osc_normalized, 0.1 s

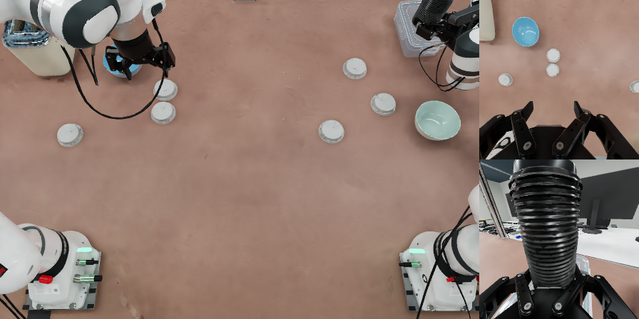R 791 -607 104, 87 39 -29, 41 -91 1, 84. L 410 253 304, 0 0 -100, 7 -100 0, 88. Camera -97 15 1034, 36 1 -93, 0 -100 -1

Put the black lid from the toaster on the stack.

[0.003, -0.010, -0.003, 0.000, 0.000, 0.000, -0.65, 0.000, 0.000, 0.000, 0.000, 0.000, 0.000, -0.99]
